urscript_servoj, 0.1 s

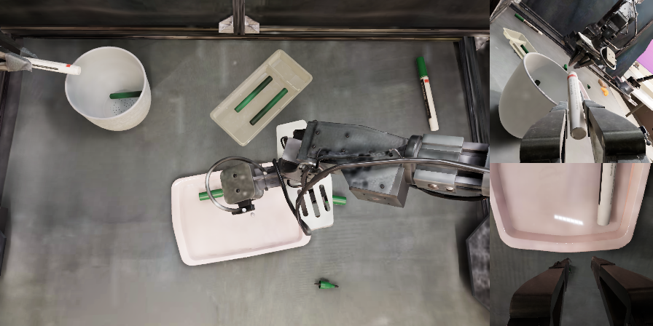R joints -18 16 15 0 62 -30, 122 -102 55, -2 -7 -100, 98 21 -4, 18. L joints 102 25 34 108 -100 -75, 289 310 144, -17 -99 0, -70 12 70, 13. Camera -3 -5 703, 25 -1 -97, 1 -100 1
servoj([-0.3146, 0.2807, 0.2636, 0.0012, 1.0742, -0.5207]) # right
rq_move(186) # right
servoj([1.7736, 0.4338, 0.5897, 1.8882, -1.7523, -1.3013]) # left
rq_move(204) # left

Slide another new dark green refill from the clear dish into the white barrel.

servoj([-0.3872, 0.3305, 0.1594, 0.0115, 1.1249, -0.6655]) # right
servoj([1.7776, 0.4325, 0.5874, 1.8828, -1.7559, -1.3135]) # left
rq_move(255) # left
